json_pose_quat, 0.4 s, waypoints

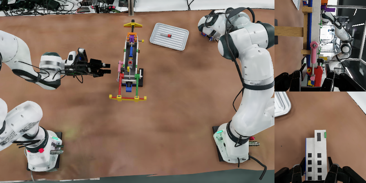R 729 -552 37, 37 -1 -93, 67 -69 28, 54. L 332 144 252, -5 -100 -3, 6 -4 100, 49. Camera -271 20 1221, 43 -2 -90, -4 -100 0
{"right": {"position": [0.729, -0.552, 0.037], "rotation": [0.079, 0.904, 0.383, 0.173], "gripper": 0.054}, "left": {"position": [0.332, 0.144, 0.252], "rotation": [0.694, 0.719, 0.004, -0.040], "gripper": 0.049}}

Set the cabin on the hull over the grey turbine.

{"right": {"gripper": 0.005}, "left": {"gripper": 0.050}}
